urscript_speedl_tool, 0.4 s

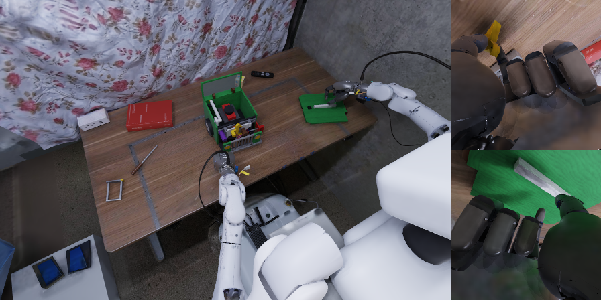R 551 898 842, -22 98 -3, 6 -1 -100, 23, tips -61 -145 231, -61 -177 229, -25 -142 141, -5 -144 132, 11 -151 128. L 17 922 450, -5 100 8, -51 -9 85, 8, tips -65 155 212, -67 177 217, -35 149 126, -22 154 116, -3 163 109. Camera 963, 0 86 51, 100 0 0

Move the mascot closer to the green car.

speedl(in_tool([0.000, 0.000, 0.000, 0.00, 0.00, 0.00]), a=5) # right
rq_move(187) # right
set_thumb([0.000, 0.000, 0.000]) # right
set_index([0.000, 0.000, 0.000]) # right
set_middle([0.000, 0.000, 0.000]) # right
set_ring([0.000, 0.000, 0.000]) # right
set_little([0.000, 0.000, 0.000]) # right
speedl(in_tool([-0.029, 0.000, 0.031, -0.02, 0.01, -0.03]), a=5) # left
rq_move(255) # left
set_thumb([0.000, 0.000, 0.000]) # left
set_index([0.000, 0.000, 0.000]) # left
set_middle([0.000, 0.000, 0.000]) # left
set_ring([0.000, 0.000, 0.000]) # left
set_little([0.000, 0.000, 0.000]) # left
